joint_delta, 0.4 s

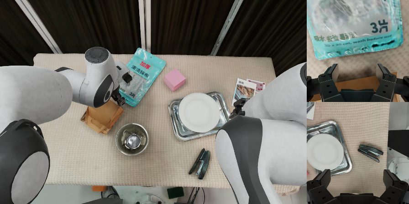R joints 1 -41 0 -153 1 112 46, 331 -243 316, 1 2 -100, -100 1 -1, 85. L joints -2 22 -7 -131 6 152 -16, 525 166 48, -1 0 -100, -67 -74 0, 62. Camera 183 -21 892, 37 2 -93, 6 -100 1

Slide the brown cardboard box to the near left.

L551432499390487547564501
